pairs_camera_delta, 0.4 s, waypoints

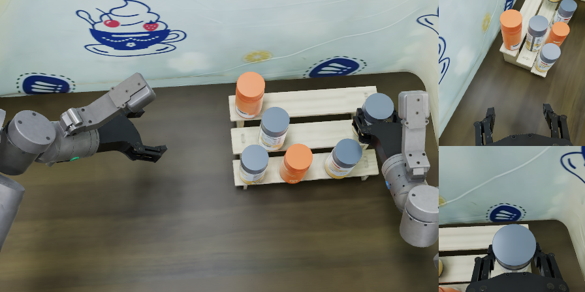R 287 -60 1052, -7 -65 76, 100 -7 3, 52. L -119 -25 970, 57 -9 82, 53 80 -28, 72. Camera 1177, 0 -33 -94

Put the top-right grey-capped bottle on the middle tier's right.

R: position x=-10 y=+7 z=+25 rotation rx=-0.1 ry=+0.0 rz=-0.6 grip=-10 | L: position x=+0 y=+0 z=+0 rotation rx=+0.0 ry=-0.1 rz=+0.0 grip=+1
